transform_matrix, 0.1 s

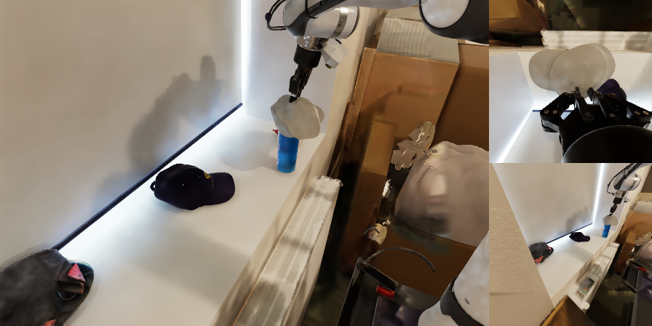R 527 -425 278, 18 0 -98, 1 100 0, 26. Camera 235 472 670, 38 -73 -57, -88 -47 0
matrix: -0.983 0.007 0.182 0.527 0.006 1.000 -0.004 -0.425 -0.182 -0.003 -0.983 0.278; gripper: 0.026

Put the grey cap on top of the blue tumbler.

matrix: -0.979 -0.011 0.206 0.533 -0.011 1.000 0.001 -0.420 -0.206 -0.001 -0.979 0.279; gripper: 0.000
